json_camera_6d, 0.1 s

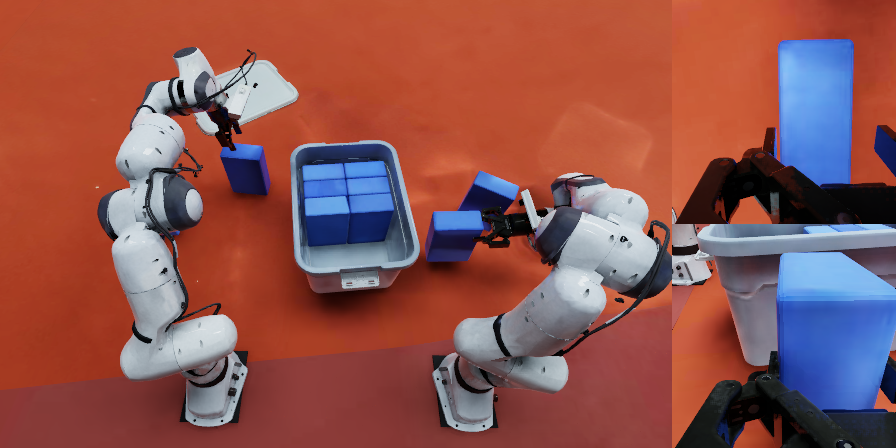R 441 18 1154, -97 11 23, 3 -85 53, 71. L -353 -294 1263, 18 53 83, -10 85 -52, 77. Camera 1210, 3 -52 -86
{"right": {"position": [0.441, 0.018, 1.154], "rotation": [-0.259, -0.519, -0.815, 0.030, -0.848, 0.530], "gripper": 0.071}, "left": {"position": [-0.353, -0.294, 1.263], "rotation": [0.978, -0.008, -0.208, -0.103, 0.850, -0.516], "gripper": 0.077}}

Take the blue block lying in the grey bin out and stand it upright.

{"right": {"position": [0.449, 0.022, 1.169], "rotation": [-0.203, -0.518, -0.831, 0.040, -0.852, 0.522], "gripper": 0.032}, "left": {"position": [-0.353, -0.293, 1.263], "rotation": [0.978, -0.007, -0.208, -0.103, 0.850, -0.516], "gripper": 0.077}}
